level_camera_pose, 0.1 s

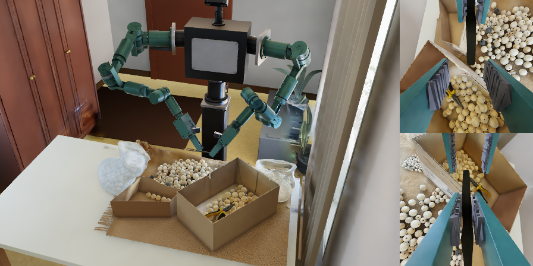R -3 1056 1425, 53 74 -41, -17 -38 -91, 13. L 62 1067 1404, -62 76 -19, 17 37 92, 40. Camera 1335, 0 56 83, 100 0 0
R499764606553574459483462409013 L515767601438576481517537592040

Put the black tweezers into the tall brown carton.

R499764606552575459483462409000 L515767601438576480517537591040
